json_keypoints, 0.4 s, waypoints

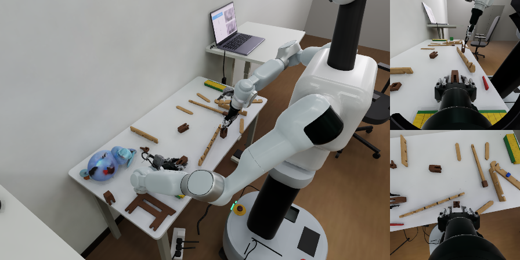R 404 -127 80, 25 -5 -97, -18 -98 0, 41. L 496 171 18, -2 -86 -50, -100 3 0, 48. Camera -2 800 962, 41 -62 -67, -84 -55 0
{"right": {"points": [373.7, -120.7, 195.6, 409.5, -96.8, 79.5, 398.4, -156.8, 79.8]}, "left": {"points": [498.3, 274.6, 78.2, 461.4, 171.9, 17.7, 529.7, 170.1, 17.6]}}

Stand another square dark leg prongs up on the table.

{"right": {"points": [373.2, -120.6, 217.5, 409.6, -96.3, 101.5, 398.4, -157.3, 101.8]}, "left": {"points": [497.8, 273.0, 80.1, 483.9, 169.5, 19.6, 509.4, 169.1, 19.8]}}
